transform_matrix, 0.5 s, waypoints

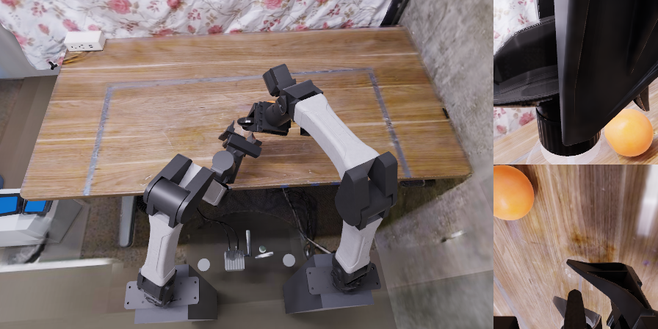R 420 -17 175, 35 29 -89, -94 11 -33, 28. L 465 3 88, 91 -39 12, -31 -85 -42, 60. Camera -82 22 873, 47 -3 -88, -7 -100 0
right matrix: -0.001 -0.938 0.345 0.420 -0.952 0.107 0.288 -0.017 -0.307 -0.328 -0.893 0.175; gripper: 0.028
left matrix: -0.261 -0.308 0.915 0.465 -0.347 -0.855 -0.387 0.003 0.901 -0.418 0.116 0.088; gripper: 0.060

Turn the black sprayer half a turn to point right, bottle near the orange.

right matrix: 0.000 -0.946 0.324 0.414 -0.947 0.103 0.303 -0.018 -0.321 -0.307 -0.896 0.177; gripper: 0.056
left matrix: -0.263 -0.304 0.916 0.466 -0.354 -0.853 -0.384 0.004 0.898 -0.425 0.116 0.088; gripper: 0.059
